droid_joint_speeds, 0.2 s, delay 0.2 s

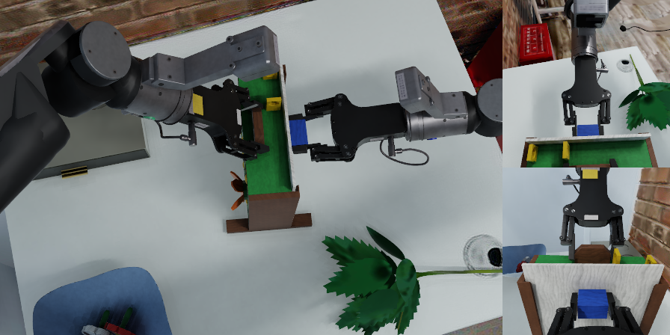R joints 58 64 -94 -81 71 -31 53, 419 -133 181, 19 97 -16, 98 -19 1, 36. L joints -92 27 103 -81 -57 22 -52, 432 -71 221, -13 -63 -76, -98 19 0, 52. Camera 157 14 980, 28 -8 -96, -28 -96 0

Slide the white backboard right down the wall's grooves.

[-0.06, -0.06, 0.00, 0.08, -0.01, -0.07, 0.01, 0.78, 0.00, 0.00, 0.00, 0.00, 0.00, 0.00, 0.00, 0.51]
